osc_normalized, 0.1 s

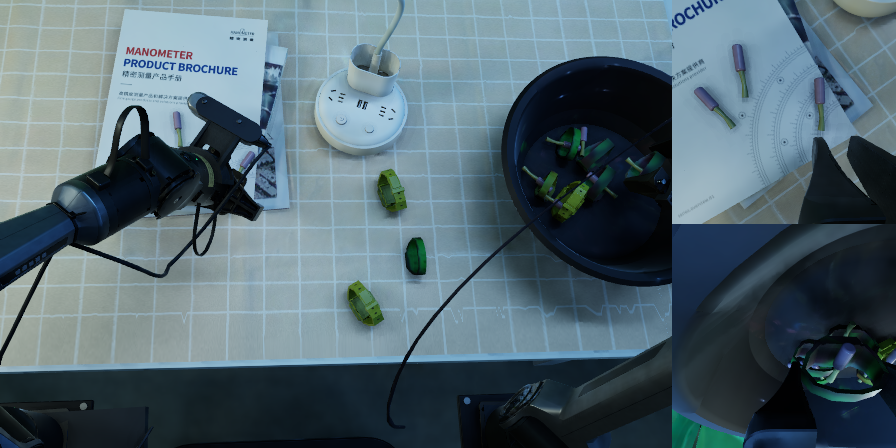R 343 -503 83, 32 29 -90, -75 66 -5, 61. L 309 72 84, 34 -21 -92, -54 -84 -1, 23. Camera 5 -1 851, 31 -8 -95, -1 -100 9

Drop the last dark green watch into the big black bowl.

[0.000, 0.000, 0.000, 0.000, 0.000, 0.000, -0.01, 0.000, 0.000, 0.000, 0.000, 0.000, 0.000, 0.54]
